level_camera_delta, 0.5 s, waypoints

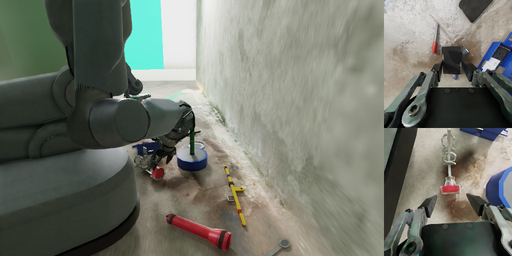R -139 480 776, -31 90 30, 69 0 72, 73. L -312 492 1176, 5 100 6, 68 1 -73, 46. Camera 558, 0 36 93, 100 0 0

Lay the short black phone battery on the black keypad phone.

R500500500500500500501 L558490398499538499455
